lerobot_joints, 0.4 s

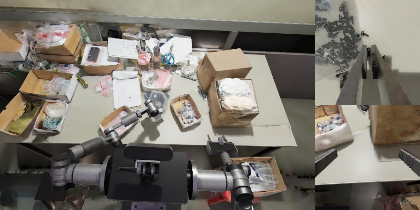R joints 65 -70 -68 -138 28 64 1, 316 -407 141, 79 -1 -62, -1 -100 0, 92. L joints -129 -117 143 -52 -17 81 0, 481 -24 34, 14 -21 -97, -85 -53 -1, 6. Camera -107 -26 1298, 48 1 -88, 5 -100 2
{"right_j1.pos": 64.6, "right_j2.pos": -70.3, "right_j3.pos": -67.7, "right_j4.pos": -137.8, "right_j5.pos": 28.4, "right_j6.pos": 64.2, "right_j7.pos": 1.2, "right_grip.pos": 100, "left_j1.pos": -129.4, "left_j2.pos": -116.6, "left_j3.pos": 143.0, "left_j4.pos": -52.2, "left_j5.pos": -16.9, "left_j6.pos": 81.3, "left_j7.pos": 0.4, "left_grip.pos": 7}

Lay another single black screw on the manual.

{"right_j1.pos": 64.7, "right_j2.pos": -70.0, "right_j3.pos": -67.4, "right_j4.pos": -137.6, "right_j5.pos": 28.8, "right_j6.pos": 64.2, "right_j7.pos": 1.2, "right_grip.pos": 100, "left_j1.pos": -132.1, "left_j2.pos": -108.9, "left_j3.pos": 141.9, "left_j4.pos": -68.1, "left_j5.pos": -16.7, "left_j6.pos": 92.2, "left_j7.pos": -0.6, "left_grip.pos": 0}
